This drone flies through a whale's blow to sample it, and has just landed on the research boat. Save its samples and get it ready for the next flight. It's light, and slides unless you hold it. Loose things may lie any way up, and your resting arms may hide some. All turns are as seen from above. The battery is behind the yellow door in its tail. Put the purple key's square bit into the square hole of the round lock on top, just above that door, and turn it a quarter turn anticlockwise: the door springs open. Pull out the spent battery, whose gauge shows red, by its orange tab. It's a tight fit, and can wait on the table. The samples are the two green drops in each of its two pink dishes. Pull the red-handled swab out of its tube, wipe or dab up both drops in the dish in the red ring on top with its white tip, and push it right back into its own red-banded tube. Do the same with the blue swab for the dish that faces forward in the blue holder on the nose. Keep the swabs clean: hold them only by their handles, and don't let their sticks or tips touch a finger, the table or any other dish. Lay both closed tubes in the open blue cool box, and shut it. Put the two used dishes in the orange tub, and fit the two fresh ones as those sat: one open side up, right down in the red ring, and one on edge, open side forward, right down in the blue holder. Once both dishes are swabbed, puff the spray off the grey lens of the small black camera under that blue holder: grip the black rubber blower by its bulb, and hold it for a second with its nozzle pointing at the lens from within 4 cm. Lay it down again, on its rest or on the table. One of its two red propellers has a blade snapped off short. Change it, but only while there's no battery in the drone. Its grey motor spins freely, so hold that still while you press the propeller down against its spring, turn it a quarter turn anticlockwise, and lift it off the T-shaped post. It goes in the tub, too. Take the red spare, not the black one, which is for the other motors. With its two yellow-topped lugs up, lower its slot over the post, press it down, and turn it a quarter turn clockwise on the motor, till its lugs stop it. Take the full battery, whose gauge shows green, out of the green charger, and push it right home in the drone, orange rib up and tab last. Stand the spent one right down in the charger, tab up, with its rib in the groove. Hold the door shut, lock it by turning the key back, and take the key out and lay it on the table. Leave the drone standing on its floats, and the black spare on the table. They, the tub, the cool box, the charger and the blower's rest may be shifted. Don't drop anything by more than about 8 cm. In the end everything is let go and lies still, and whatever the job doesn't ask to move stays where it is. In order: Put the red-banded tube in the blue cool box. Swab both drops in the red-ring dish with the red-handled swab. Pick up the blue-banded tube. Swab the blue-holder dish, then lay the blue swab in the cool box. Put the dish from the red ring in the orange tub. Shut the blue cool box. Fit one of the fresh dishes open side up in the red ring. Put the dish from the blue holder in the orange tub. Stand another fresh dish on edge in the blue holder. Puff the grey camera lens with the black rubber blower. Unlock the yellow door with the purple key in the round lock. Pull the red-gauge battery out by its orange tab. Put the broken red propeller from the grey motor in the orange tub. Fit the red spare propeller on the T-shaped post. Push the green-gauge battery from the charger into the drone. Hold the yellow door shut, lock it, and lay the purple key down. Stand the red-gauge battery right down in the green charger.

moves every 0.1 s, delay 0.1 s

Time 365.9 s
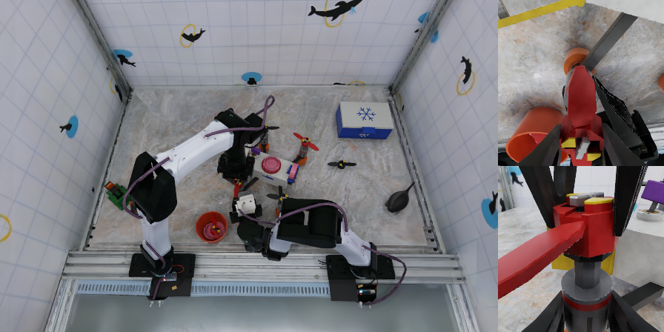C560 R492718353475507597597499525030 L493704351500599486597497477028

L499507501498530504490
L499507501498529504490
L499507501498521503490
L499507501498513503490
